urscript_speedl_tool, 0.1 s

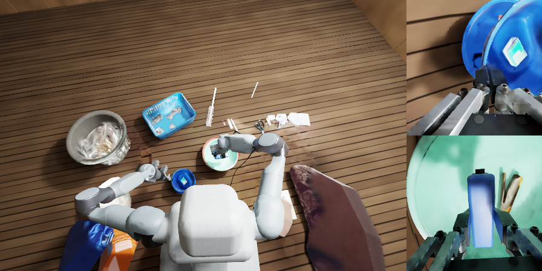R 122 1388 434, 0 100 0, -20 0 98, 30. L -247 1390 253, 37 93 0, 93 -37 -1, 2. Camera 1517, -1 92 40, 100 1 0

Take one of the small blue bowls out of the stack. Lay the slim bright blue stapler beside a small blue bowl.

speedl(in_tool([-0.004, -0.010, -0.089, 0.02, -0.01, 0.00]), a=5) # right
rq_move(255) # right
speedl(in_tool([0.000, 0.000, 0.000, 0.00, 0.00, 0.00]), a=5) # left
rq_move(255) # left
